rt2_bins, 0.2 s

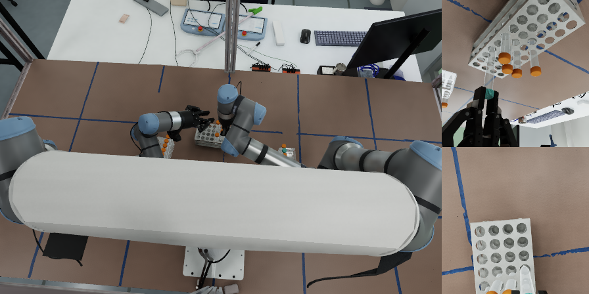R 487 -12 180, 0 0 -100, -98 18 0, 21. L 505 68 272, 47 -69 -54, 83 56 0, 36. Camera -151 -27 1394, 42 3 -91, 7 -100 0

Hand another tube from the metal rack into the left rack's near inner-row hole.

0 128 128 137 128 127 133 255 128 128 128 128 128 128 150
